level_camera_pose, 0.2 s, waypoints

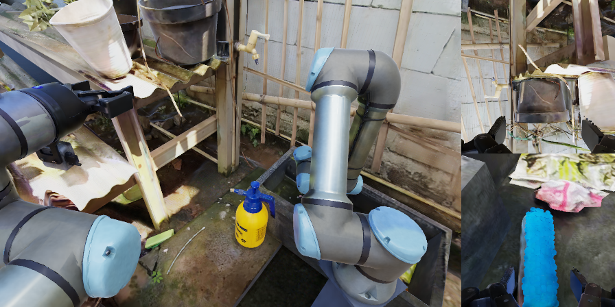R 404 889 674, 39 91 -13, -32 0 -95, 68. L -235 203 435, 18 19 97, -98 -5 19, 88. Camera 961, 0 65 76, 100 0 0
R601722419539591487468500405068 L441551359518519597402495519088

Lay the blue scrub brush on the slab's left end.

R603725418539591487468500405068
